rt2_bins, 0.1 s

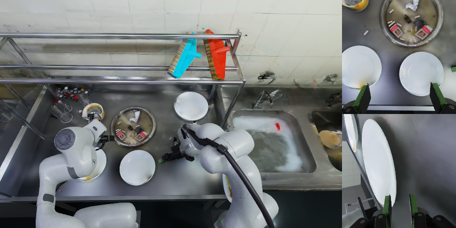R 377 88 18, -16 82 -54, 23 -51 -83, 29. L 346 370 395, 46 0 -89, 4 -100 3, 88. Camera -97 35 1250, 57 -1 -82, -1 -100 0

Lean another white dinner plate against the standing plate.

0 128 128 128 128 128 128 171 128 128 128 128 128 128 0
